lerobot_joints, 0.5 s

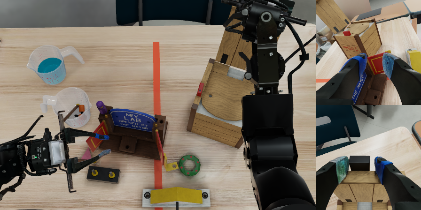R joints 50 8 -6 67 1 -21 -64, 507 -229 302, 74 -28 -61, -35 -94 1, 34. L joints -20 -59 63 73 -1 -23 -67, 222 106 201, 19 -98 -5, -93 -17 -32, 22. Camera 1 2 865, 43 0 -90, 0 -100 0
{"right_j1.pos": 50.1, "right_j2.pos": 8.5, "right_j3.pos": -6.0, "right_j4.pos": 66.8, "right_j5.pos": 0.7, "right_j6.pos": -21.3, "right_j7.pos": -64.0, "right_grip.pos": 37, "left_j1.pos": -20.1, "left_j2.pos": -59.1, "left_j3.pos": 63.1, "left_j4.pos": 73.2, "left_j5.pos": -1.1, "left_j6.pos": -22.7, "left_j7.pos": -67.4, "left_grip.pos": 24}

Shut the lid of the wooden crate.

{"right_j1.pos": 47.1, "right_j2.pos": 8.4, "right_j3.pos": -6.1, "right_j4.pos": 73.2, "right_j5.pos": -0.3, "right_j6.pos": -21.8, "right_j7.pos": -66.4, "right_grip.pos": 24, "left_j1.pos": -20.1, "left_j2.pos": -59.1, "left_j3.pos": 63.1, "left_j4.pos": 73.2, "left_j5.pos": -1.1, "left_j6.pos": -22.7, "left_j7.pos": -67.4, "left_grip.pos": 25}
